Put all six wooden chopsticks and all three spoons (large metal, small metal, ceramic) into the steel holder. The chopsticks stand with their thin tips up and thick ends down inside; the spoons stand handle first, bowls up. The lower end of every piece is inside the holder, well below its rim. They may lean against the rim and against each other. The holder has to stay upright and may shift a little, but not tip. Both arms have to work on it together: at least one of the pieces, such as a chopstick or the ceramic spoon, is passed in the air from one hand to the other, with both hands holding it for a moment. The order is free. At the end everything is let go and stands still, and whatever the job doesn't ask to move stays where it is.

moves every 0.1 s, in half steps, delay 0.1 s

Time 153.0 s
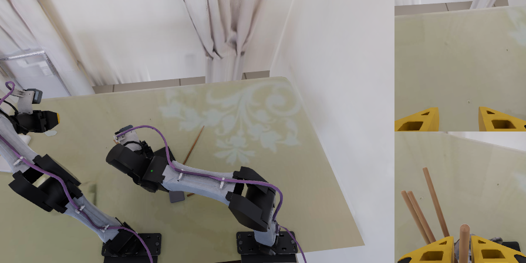C559 R438677343459550576588500548016 L373667366531568567595475482026

hold
hold
hold
R515506493495500490500 L504506501495498502500
R531510486490502479500 L505510504492496505500
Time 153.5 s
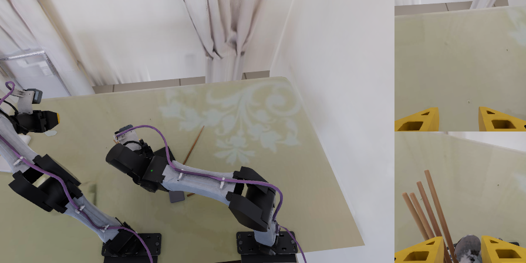C559 R438676343459550576588500548024 L373667366531568567595475482026

R542494477483506481500 L516518508485494507500
R545470470479510488500 L524524509479494510500
R557460466473518505500 L547528517474496512500
R572462460467524515500 L561528518474496514500
R587470460463526520500 L572522518473496516500
